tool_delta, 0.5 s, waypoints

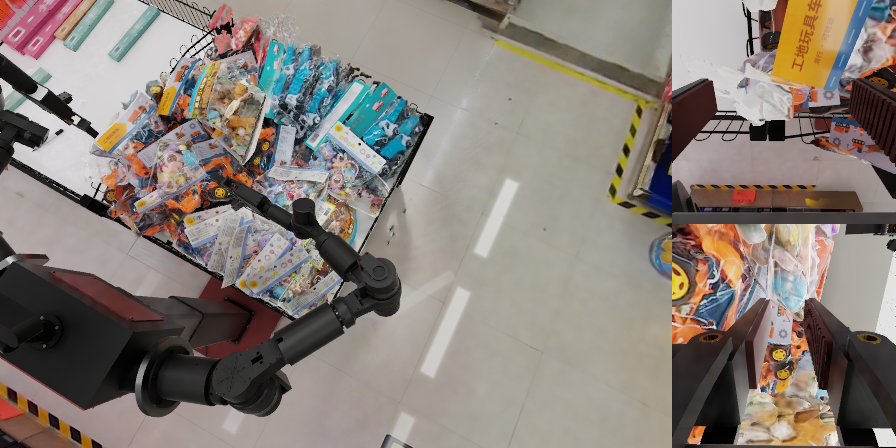R -378 1087 410, -80 29 53, -23 -96 19, 24. L -807 1060 568, -2 100 -1, 89 1 -46, 86. Camera 1485, -1 97 24, 100 1 0

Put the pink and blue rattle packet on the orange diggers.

done
